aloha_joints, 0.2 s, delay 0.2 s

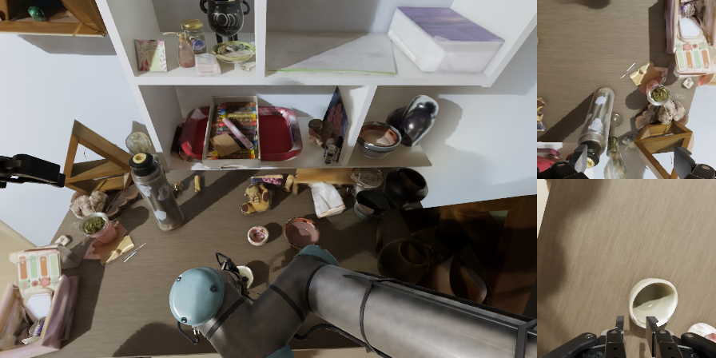R joints 134 -86 130 -141 -109 114, 289 35 90, 31 -16 -94, 91 34 24, 26. L joints 73 -126 112 -102 -82 -15, 374 369 423, 45 0 -89, 0 100 1, 87. Camera 81 -3 765, 64 -5 -76, -5 -100 3
[1.275, -2.190, 1.950, -1.782, -1.437, -0.256, 1.00, 2.335, -1.492, 2.262, -2.457, -1.906, 1.998, 0.30]

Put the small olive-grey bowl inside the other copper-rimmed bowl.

[1.275, -2.190, 1.950, -1.782, -1.437, -0.256, 1.00, 2.315, -1.357, 2.298, -2.634, -1.904, 1.978, 0.27]
